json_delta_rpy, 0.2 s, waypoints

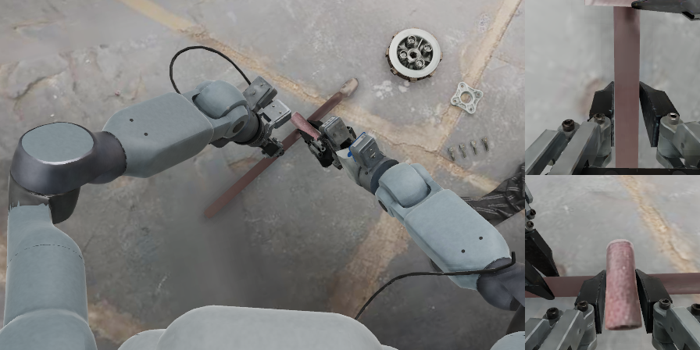R 500 -56 38, 53 59 -61, 73 -68 -2, 26. L 454 -3 16, 1 -36 -93, -67 -69 27, 20. Camera 104 8 1442, 20 1 -98, 6 -100 0

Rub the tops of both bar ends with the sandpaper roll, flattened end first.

{"right": {"position": {"x": 9.7, "y": -17.1, "z": -3.7}, "rotation": {"roll": -1.2, "pitch": -0.3, "yaw": -1.0}, "grip": 0.00}, "left": {"position": {"x": -0.8, "y": 3.6, "z": -3.5}, "rotation": {"roll": 0.6, "pitch": 0.1, "yaw": -0.1}, "grip": 0.00}}
